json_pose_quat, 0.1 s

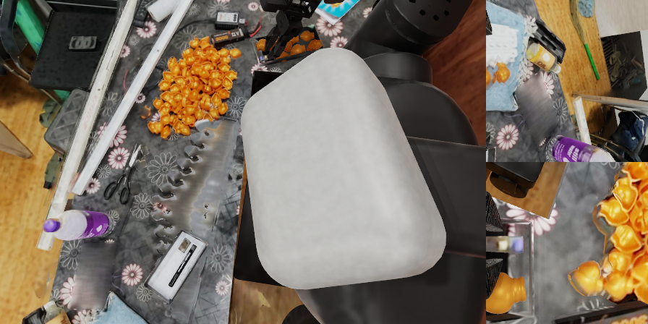R 155 -575 31, 37 22 -91, 38 -92 -7, 27. L 377 441 252, 75 -33 -57, -39 -92 1, 92. Camera 161 42 900, 3 -23 -97, -99 -14 0
{"right": {"position": [0.155, -0.575, 0.031], "rotation": [0.074, -0.959, -0.182, -0.205], "gripper": 0.027}, "left": {"position": [0.377, 0.441, 0.252], "rotation": [0.097, 0.869, -0.176, 0.452], "gripper": 0.092}}

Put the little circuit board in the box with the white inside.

{"right": {"position": [0.156, -0.574, 0.026], "rotation": [0.071, -0.960, -0.182, -0.200]}}
